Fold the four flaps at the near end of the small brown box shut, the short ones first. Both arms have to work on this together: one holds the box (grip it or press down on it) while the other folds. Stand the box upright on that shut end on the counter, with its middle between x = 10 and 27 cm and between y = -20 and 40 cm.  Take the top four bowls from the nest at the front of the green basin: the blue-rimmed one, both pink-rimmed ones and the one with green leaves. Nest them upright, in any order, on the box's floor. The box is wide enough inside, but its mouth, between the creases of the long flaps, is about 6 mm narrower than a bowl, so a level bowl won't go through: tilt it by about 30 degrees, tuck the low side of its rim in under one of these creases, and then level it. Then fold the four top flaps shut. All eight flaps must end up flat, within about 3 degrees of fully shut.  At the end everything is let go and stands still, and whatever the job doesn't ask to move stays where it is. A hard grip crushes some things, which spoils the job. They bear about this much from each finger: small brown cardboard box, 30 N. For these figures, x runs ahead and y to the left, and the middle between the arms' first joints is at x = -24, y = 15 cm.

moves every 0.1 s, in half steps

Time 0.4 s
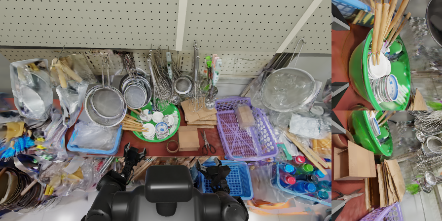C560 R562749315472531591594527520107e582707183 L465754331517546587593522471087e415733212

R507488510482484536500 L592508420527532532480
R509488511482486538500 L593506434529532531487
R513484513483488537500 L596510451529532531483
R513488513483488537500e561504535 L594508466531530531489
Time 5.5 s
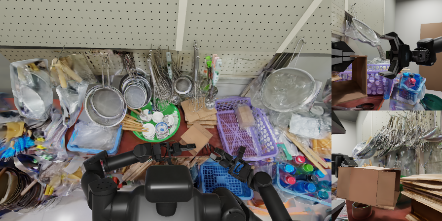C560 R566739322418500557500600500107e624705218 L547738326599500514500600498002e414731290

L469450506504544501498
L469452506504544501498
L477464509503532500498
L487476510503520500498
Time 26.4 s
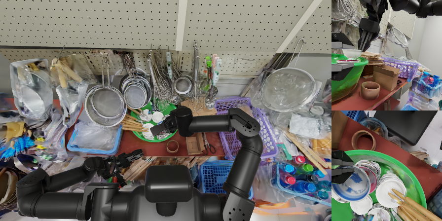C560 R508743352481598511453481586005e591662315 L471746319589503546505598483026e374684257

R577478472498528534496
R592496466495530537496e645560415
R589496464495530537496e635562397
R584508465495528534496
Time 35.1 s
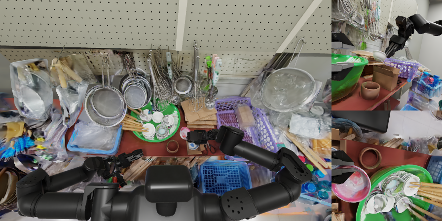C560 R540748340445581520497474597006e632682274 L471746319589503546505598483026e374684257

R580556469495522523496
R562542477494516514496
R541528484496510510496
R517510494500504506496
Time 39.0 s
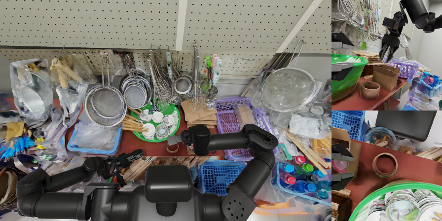C560 R531752341491598517471481594025e607678308 L471746319589503546505598483026e374684257

R392464548497466497507
R392478548497466497500
R400496545497470497500
R409506542497472497500
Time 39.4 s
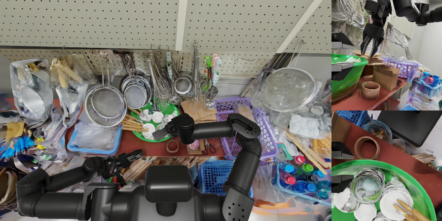C560 R509748350489599512449484584030e591672318 L471746319589503546505598483026e374684257

R448518525499486499492
R483524514500498500492
R500518503500500500494
R500508500
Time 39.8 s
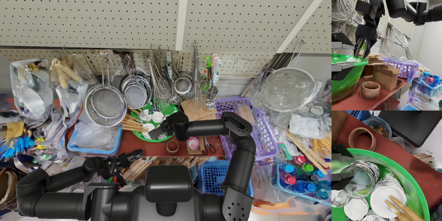C560 R505751352488599511446484582023e585674320 L471746319589503546505598483026e374684257

hold
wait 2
R497518500
R494536500
R496536499
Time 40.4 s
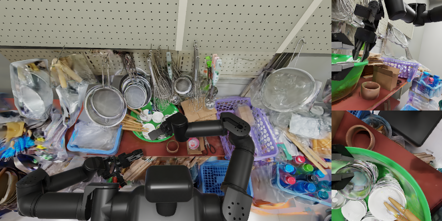C560 R504756353488599512445484582023e585675320 L471746319589503546505598483026e374684257

R497524500
R499510501500500500478
R500504500500500500478
R500502500500500500488
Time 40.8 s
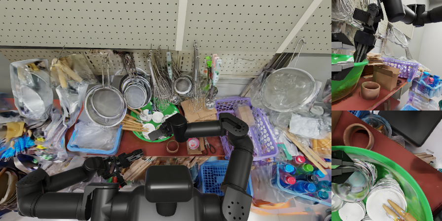C560 R504758353488599512445484582006e584677320 L471746319589503546505598483026e374684257

hold
hold
hold
R500474503
R497448506
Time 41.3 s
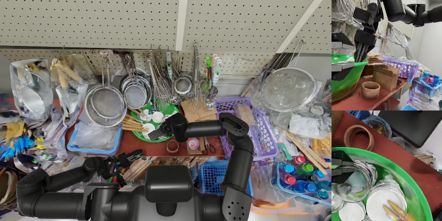C560 R504755352489599511445485582006e585676320 L471746319589503546505598483026e374684257

R506418503500506506496
R515406493500510511496
R548434483500520523496
R572466475499528533496
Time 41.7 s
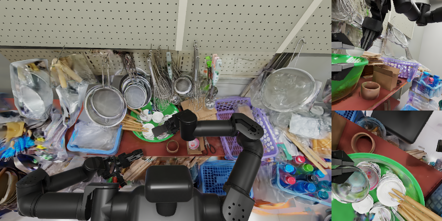C560 R510742350478597512456479588006e596673314 L471746319589503546505598483026e374684257

R589490469495532537496
R587492468496532538496
R589504469496532535496e615556380
R589516469496530533496e599546370
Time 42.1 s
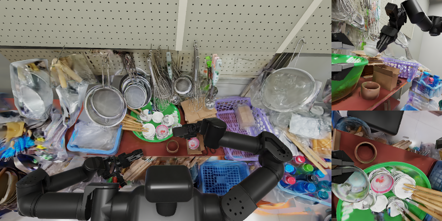C560 R528741344457589517483474595006e621682293 L471746319589503546505598483026e374684257

R586536467495528531496
R586548469496526527496
R586556469495524526496
R583558469493524524496
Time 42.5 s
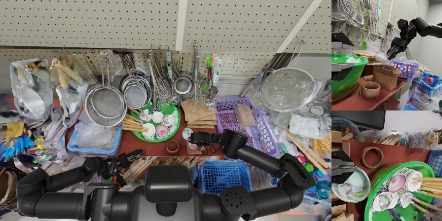C560 R544750339443578524505474596006e633684269 L471746319589503546505598483026e374684257

R566546478493520516496
R544532484496512510496
R518512493500504506496
R511506497
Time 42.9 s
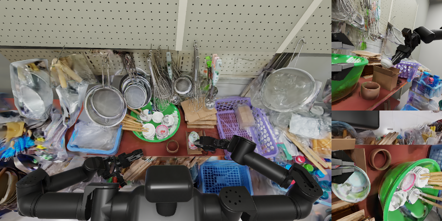C560 R551755336440575527514477596006e636682260 L471746319589503546505598483026e374684257

hold
hold
hold
R500520503
R500542503
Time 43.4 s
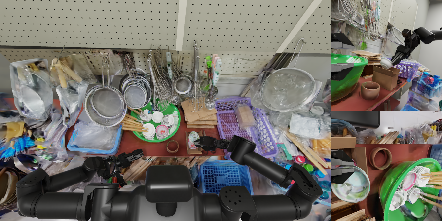C560 R552758337440575527514476596006e636683260 L471746319589503546505598483026e374684257

R500556500499500501496
R500558500499500504496
R511546500499500501496
R520536500499500496496
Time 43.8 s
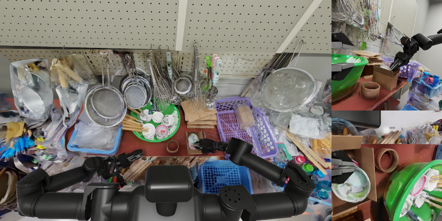C560 R553767337439575527514476596006e635686263 L471746319589503546505598483026e374684257

R511532503500500483496
R499536501500500472496
R486526500502498469496
R486520500502498469496
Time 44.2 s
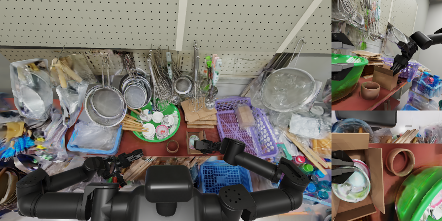C560 R555775337456585527509474596006e633689268 L471746319589503546505598483026e374684257

R489514500503498472496
R489510500501498476496
R492504500503498472496
R492500500502498466496e465534558
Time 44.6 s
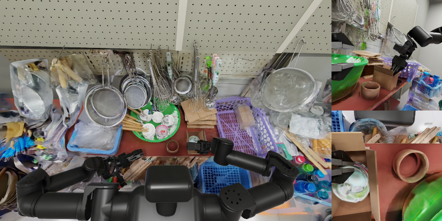C560 R554777337476593528503472596006e628693278 L471746319589503546505598483026e374684257

R489498500502498466496e458536566
R486500500502498469496
R490504499501498476496
R492504500501498484496
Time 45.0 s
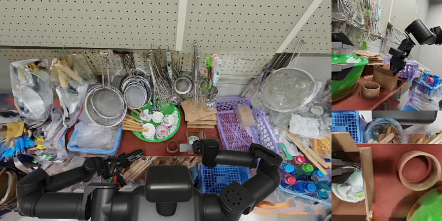C560 R553778337495595529497471596006e621699289 L471746319589503546505598483026e374684257

R496506501500500492496
R496504501
R497502500500500500514
R499502499500500500509
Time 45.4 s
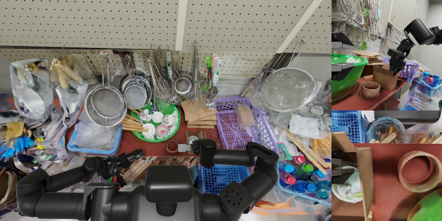C560 R553779337497596529496471595011e619699292 L471746319589503546505598483026e374684257

R500502500500500500506
hold
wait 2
R500450494
R500402489
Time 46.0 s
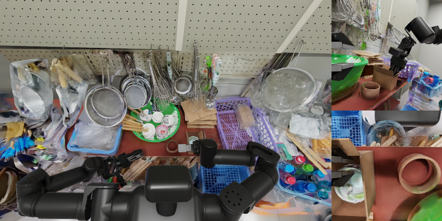C560 R553773335497596528496472596014e619697293 L471746319589503546505598483026e374684257

R473386507503490500500
R452400517500484500500
R420420528497474500510
R396434538496466499510
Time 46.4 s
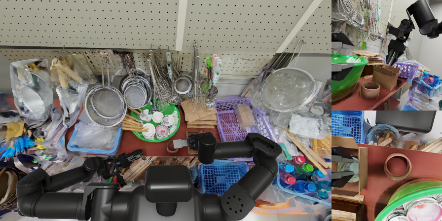C560 R540756338493597524482475595019e613686302 L471746319589503546505598483026e374684257

R387446544494462497513
R390452544494464497507
R392468545494464497505
R390482546491464497500
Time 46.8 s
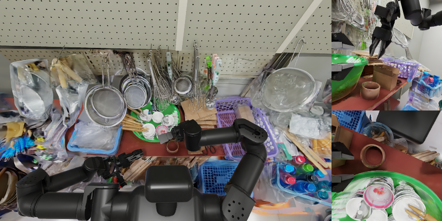C560 R517748345489598515456481588029e598677314 L471746319589503546505598483026e374684257

R411504542494472497500
R427520538496478499500
R461530520496490499493
R487532510499498499493
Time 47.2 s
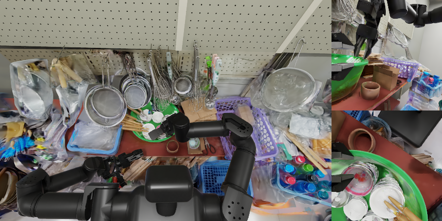C560 R505752352488599511445484582026e587676319 L471746319589503546505598483026e374684257

R499520501500500500495
R500508497
hold
hold
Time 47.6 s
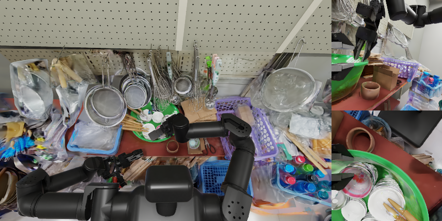C560 R505754351488599511445484582023e586678320 L471746319589503546505598483026e374684257

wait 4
R497516503
R496534504
R496536501
R496526499
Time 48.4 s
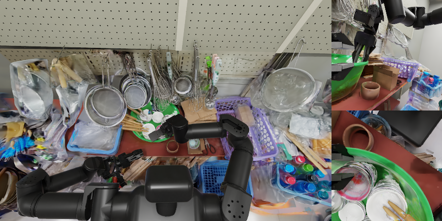C560 R504759352488599512446484582023e585680320 L471746319589503546505598483026e374684257

R497512500499500499477
R499506499499500499477
R500502497499500499488
hold
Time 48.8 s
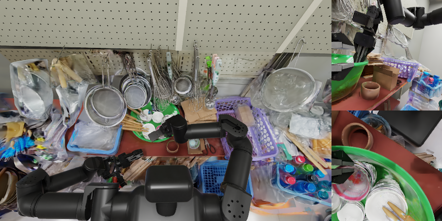C560 R504760352488599511446484582006e584681320 L471746319589503546505598483026e374684257

hold
hold
R499474501
R499448504
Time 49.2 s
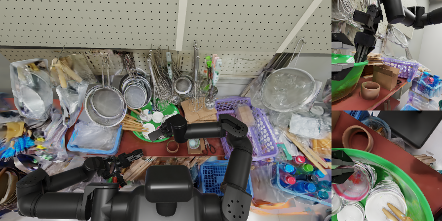C560 R504757352489599510446486583006e585680320 L471746319589503546505598483026e374684257

R503414503503502506496
R513396496502506510496
R542424488502518521496
R568458482500528531496
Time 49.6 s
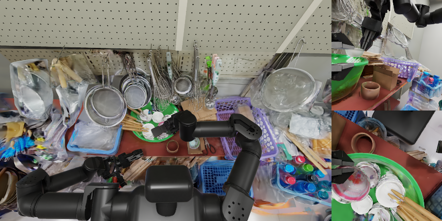C560 R510742350480597512455480587006e596675314 L471746319589503546505598483026e374684257

R589488472495534537496
R590492471498534540496
R593504471498534537496
R592514469496530535496e602544365
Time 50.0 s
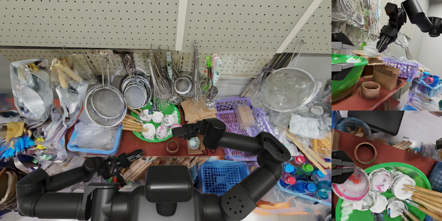C560 R528741344458589517483474595006e620684294 L471746319589503546505598483026e374684257

R589534472495528531496e585528362
R589552472495526528496
R589556472496524524496
R590558474495526523496
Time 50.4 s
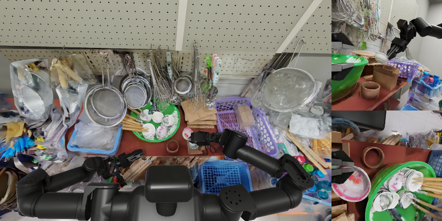C560 R544750339443579524505474597006e633685269 L471746319589503546505598483026e374684257

R568546479495520517496
R548534485496512510496
R520514494500506506496
R510506498
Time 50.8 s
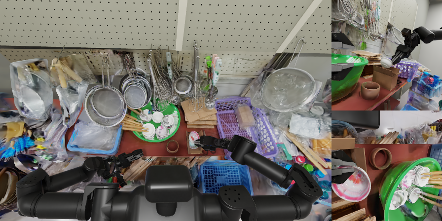C560 R552755337440575527514477596006e636682260 L471746319589503546505598483026e374684257

hold
hold
hold
R501520501
R501544501
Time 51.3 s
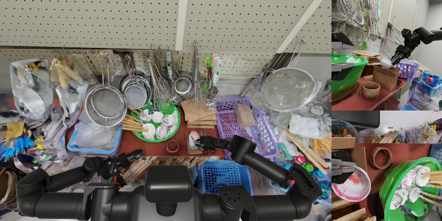C560 R552757337440575528514476596006e636683260 L471746319589503546505598483026e374684257

R503558500
R503558500
R511546503500500497496
R518536501500500494496
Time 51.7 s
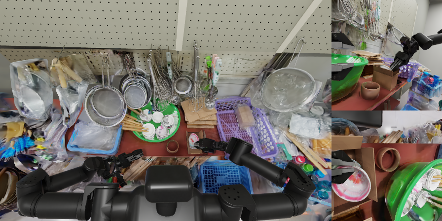C560 R554767338441576527514476596006e635687263 L471746319589503546505598483026e374684257

R511530503500500483496
R503530503500500472496
R490518502502498469496
R490512502504498467496
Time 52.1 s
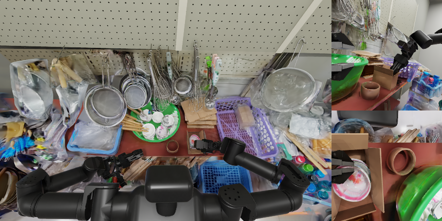C560 R556773338457586528509474596006e633690267 L471746319589503546505598483026e374684257

R490510502503498472496
R489508500501498476496
R493508501501500482496
R493506501501500484496
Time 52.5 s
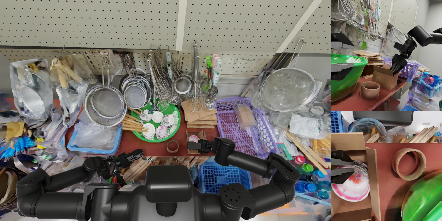C560 R554775338472592529504472596006e629694275 L471746319589503546505598483026e374684257

R496502501503498477496
R496498499501498470496e467532551
R496498499501500467496e458530563
R492500500502500469496
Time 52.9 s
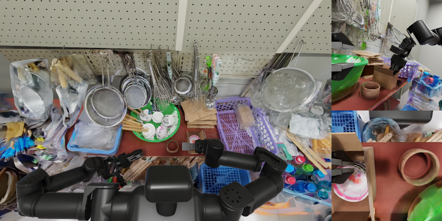C560 R555776338492595529499470596006e623699285 L471746319589503546505598483026e374684257

R490500502501498479496
R493502501500498492496
R499504501
R500506500
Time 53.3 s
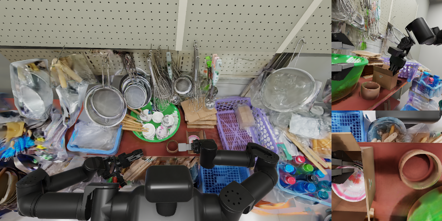C560 R553776338498595530496470595006e619700291 L471746319589503546505598483026e374684257

R500506500501500499514
R500506500501500499509
R501504499499500499506
hold
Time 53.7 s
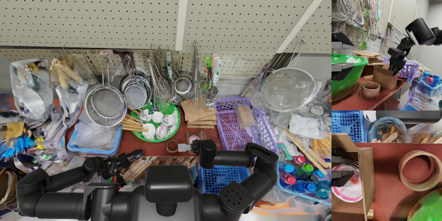C560 R553777338499595530495470595014e619700291 L471746319589503546505598483026e374684257

hold
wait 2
R501458493
R501420484
R498418465496502501486
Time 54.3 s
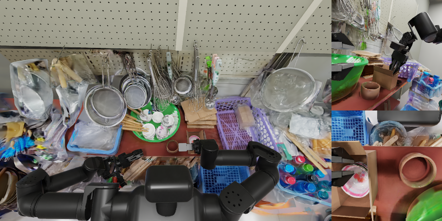C560 R554768334499596528496472596010e620696292 L471746319589503546505598483026e374684257

R502440443490504502486
R503472431494502500494
R504486436
R502514455506504497500e486456528
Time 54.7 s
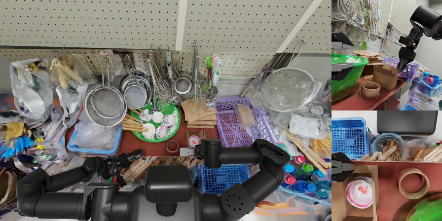C560 R554764323498597523497477597000e621688293 L471746319589503546505598483026e374684257

R501534470e488474524
R500516514e489462523
R502488555
R502484569
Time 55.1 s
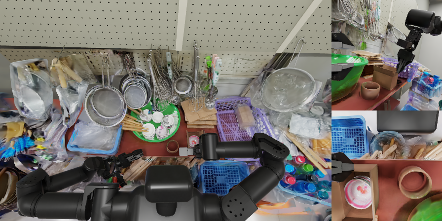C560 R554766327499597524498476597000e619681297 L471746319589503546505598483026e374684257

R501502554
R502520535
R500526528e487488516
R500528514e487490513
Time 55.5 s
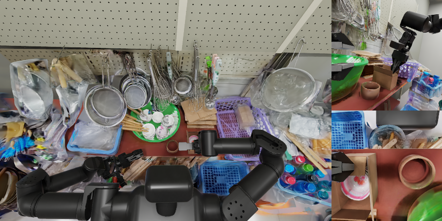C560 R554770335499597525498475597000e617679299 L471746319589503546505598483026e374684257

R503522511
R501514504
R500504500
R497476528
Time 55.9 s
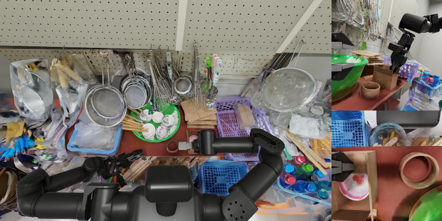C560 R554771336499597524498476597000e616677301 L471746319589503546505598483026e374684257

R496448558
R497438586
R498446588
R501470593
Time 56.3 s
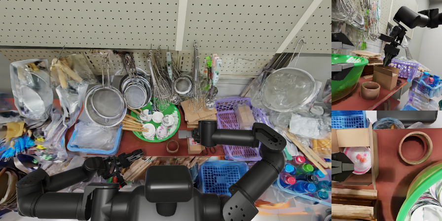C560 R553761352499597524497476597000e613670303 L471746319589503546505598483026e374684257

R500488600
R502518566
R502538533
R503538483
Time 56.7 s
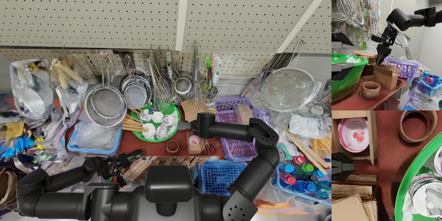C560 R553765363499597525498475597000e608670307 L471746319589503546505598483026e374684257

R502526455
R500522458e517526489
R497526472e510528493
R498528482
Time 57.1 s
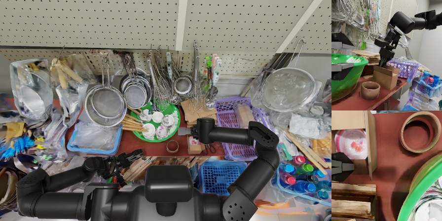C560 R553769357499597525497475597000e610674306 L471746319589503546505598483026e374684257

R500528489
R500516494
R500508497
hold
